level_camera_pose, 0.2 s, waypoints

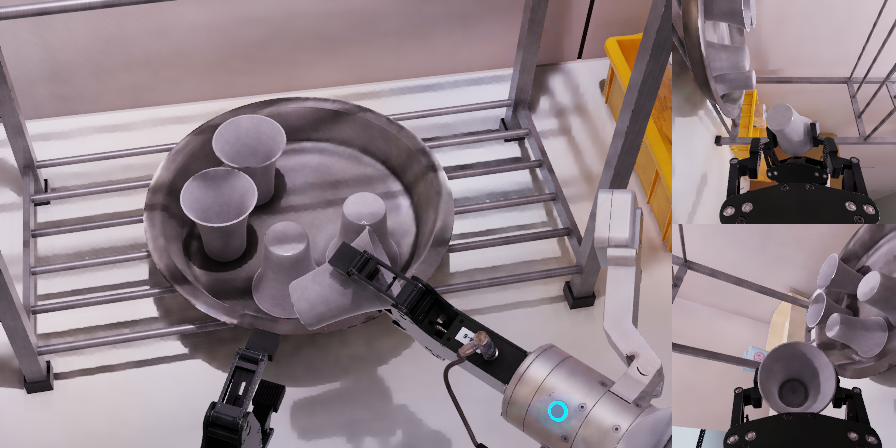R 23 594 431, -73 14 67, 35 92 18, 57. L -48 601 357, 31 0 95, 0 -100 1, 58. Camera 782, 0 78 63, 100 0 0
R506649358427514567535592518057 L488650339531500595500400501058

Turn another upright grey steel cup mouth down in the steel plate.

R506649356428510569524596512016 L489650340530500595500400500058
